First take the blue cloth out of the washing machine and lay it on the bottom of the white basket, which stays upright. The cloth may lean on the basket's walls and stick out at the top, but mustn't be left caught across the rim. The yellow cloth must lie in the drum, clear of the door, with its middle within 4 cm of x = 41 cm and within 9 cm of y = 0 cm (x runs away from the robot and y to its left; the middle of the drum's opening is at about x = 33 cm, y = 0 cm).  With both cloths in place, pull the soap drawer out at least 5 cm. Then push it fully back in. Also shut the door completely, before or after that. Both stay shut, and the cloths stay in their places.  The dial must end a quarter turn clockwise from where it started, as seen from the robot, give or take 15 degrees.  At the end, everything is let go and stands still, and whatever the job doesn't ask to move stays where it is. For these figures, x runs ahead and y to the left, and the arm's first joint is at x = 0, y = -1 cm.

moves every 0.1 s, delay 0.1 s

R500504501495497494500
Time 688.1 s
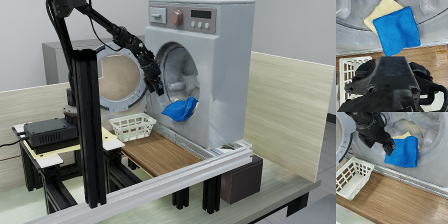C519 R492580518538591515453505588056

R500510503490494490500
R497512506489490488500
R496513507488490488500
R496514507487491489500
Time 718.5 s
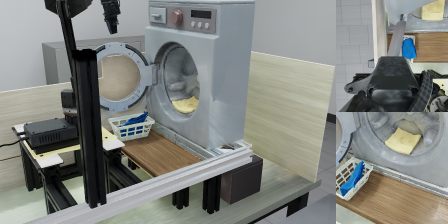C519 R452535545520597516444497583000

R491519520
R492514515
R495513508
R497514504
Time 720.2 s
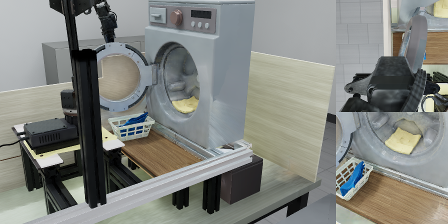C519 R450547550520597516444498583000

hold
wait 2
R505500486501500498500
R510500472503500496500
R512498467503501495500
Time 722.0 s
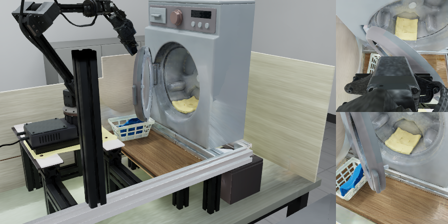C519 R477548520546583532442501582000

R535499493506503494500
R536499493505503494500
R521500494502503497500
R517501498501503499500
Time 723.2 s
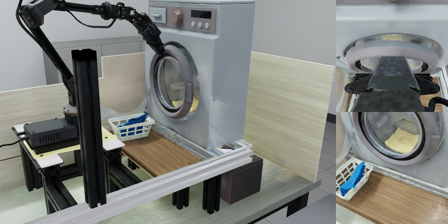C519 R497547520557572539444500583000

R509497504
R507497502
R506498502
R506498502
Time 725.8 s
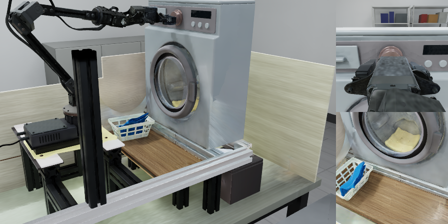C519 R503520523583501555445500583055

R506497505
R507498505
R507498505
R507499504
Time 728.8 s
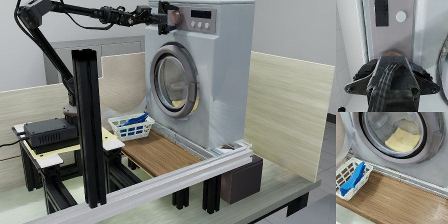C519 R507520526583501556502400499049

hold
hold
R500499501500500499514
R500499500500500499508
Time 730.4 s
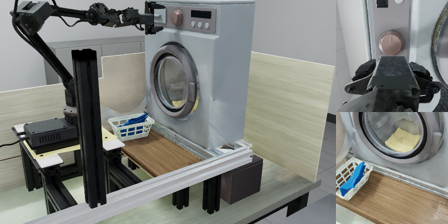C519 R494519530584499554500400498051

R478500532499498500493
R485501524
R491501521499498500484
R495500520500500500484
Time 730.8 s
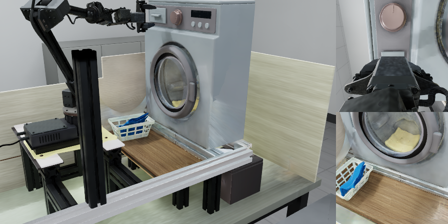C519 R488519540583499555499400499037

R496501520500500501492
R497502516
R498501511
R502501507
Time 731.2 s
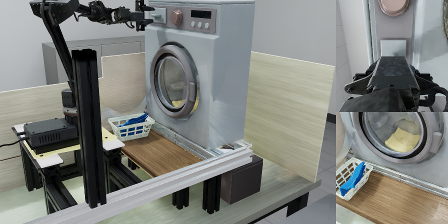C519 R487519546583499556500400499029

R505500505
R507501505
R507500504
R508499503
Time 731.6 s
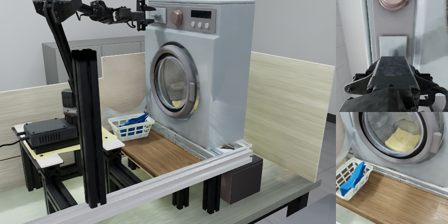C519 R489519548583500555501400499029

R508499504
R506500502
R503500500
hold
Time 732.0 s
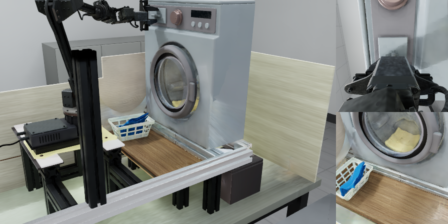C519 R490519550583500555501400499029

hold
hold
R501499500500499499471
R501499499500500500471
R501500499500501500485
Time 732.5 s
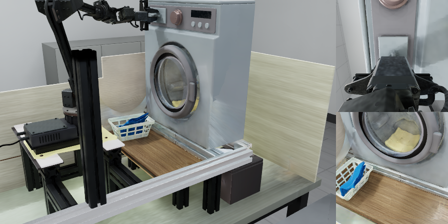C519 R490520550583500556500400500007

R501497499501500500494
R501498500500500500494
R501498499500501500494
R490499491
R481498486
R479501486
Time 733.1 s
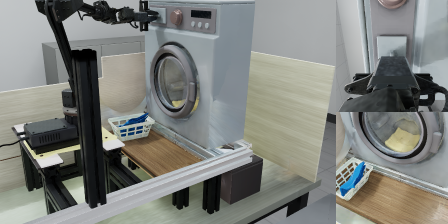C519 R488520548583501555500400501007

R486501491
R488501492
R487501490
R486501491
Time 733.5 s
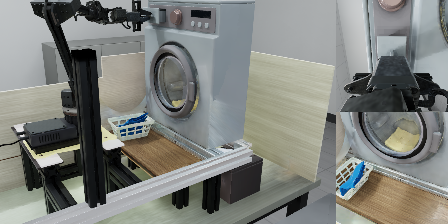C519 R483520545583501555500400501007

R489501493
R491501494
R491501494
R491501494
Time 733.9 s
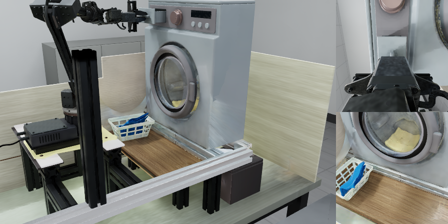C519 R480520543583501555500400501007

R491501494
R493501495
R495501497
R497501498
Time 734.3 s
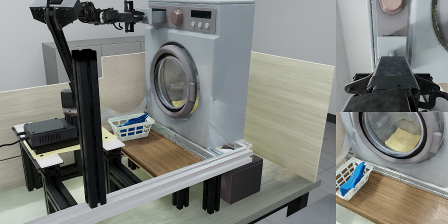C519 R479520542583501555500400501007

R497501498
R497501498
R497501498
R499501499
hold
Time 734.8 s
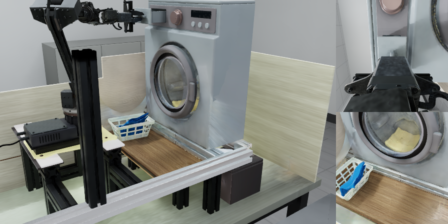C519 R478520541583501555500400501007

hold
R510501507
R519500513
R523501515
R517500509
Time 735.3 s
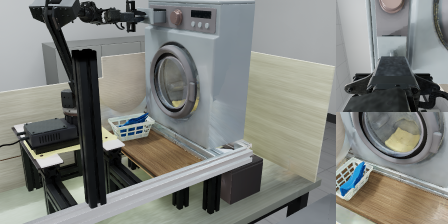C519 R482520544583501556501400501007

R515499507
R515498508
R515499508
R514499506
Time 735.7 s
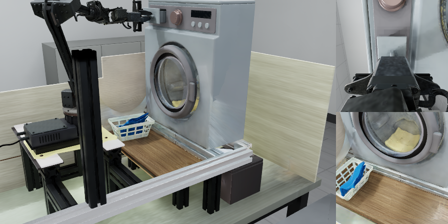C519 R486520547583501556501400501007

R512499505
R511499506
R511500505
R511498505
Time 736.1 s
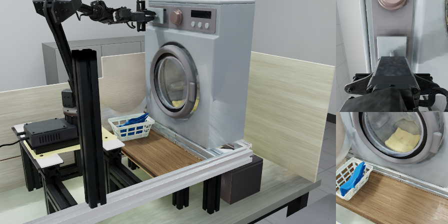C519 R489520549583501556501400501007

R510499504
R507499503
R505499501
R505499501
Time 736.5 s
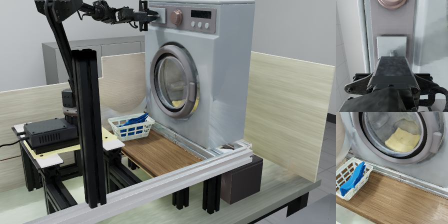C519 R490520550583501556501400501007

R505499501
R504498501
R503498500
R502499500
R502499500
R502499500501500500514
R502499500501500500513
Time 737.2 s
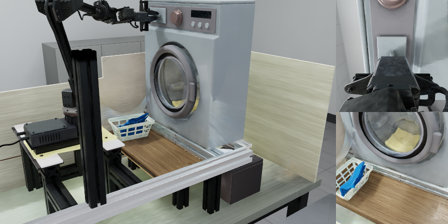C519 R490520550583501556501400500009

R502499500500500499510
R502500500
R502501500
hold
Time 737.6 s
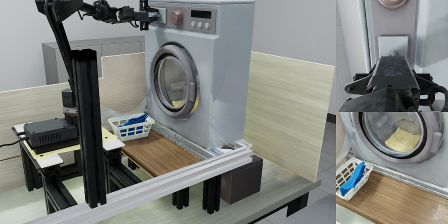C519 R490519550583500556501400499019

R495500494499500500520
R490499488499501500520
R488500488499500500511
R487500489
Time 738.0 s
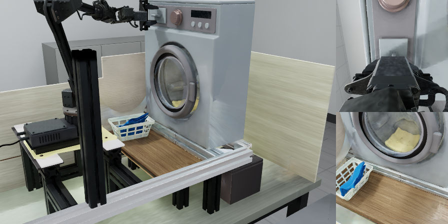C519 R489518547584500555500400499039

R488501492
R490502493
R491502494
R492502495
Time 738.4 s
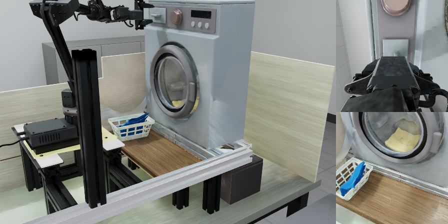C519 R486518545583500555500400499039

R492502495
R491502495
R493503496
R496503499
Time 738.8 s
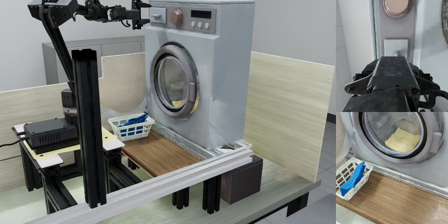C519 R484517543583500555500400499039

R497503499
R497504500
R497504500
R497504500
R498502499
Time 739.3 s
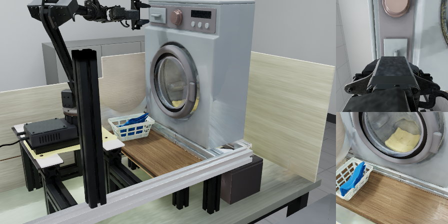C519 R484518543583500556501400500039

hold
hold
hold
hold
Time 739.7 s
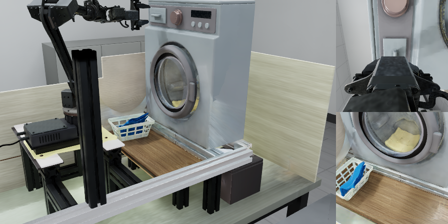C519 R484518543583501556501400500039

hold
hold
hold
hold
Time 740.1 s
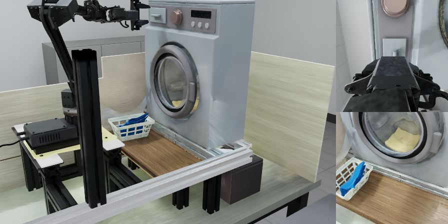C519 R484518543583501556501400500039

hold
hold
hold
hold
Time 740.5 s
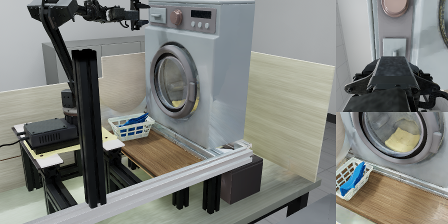C519 R484518543583501556501400500039

hold
hold
hold
hold
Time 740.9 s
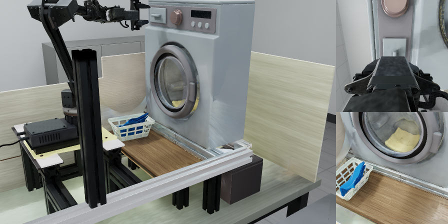C519 R484518543583501556501400500039

done
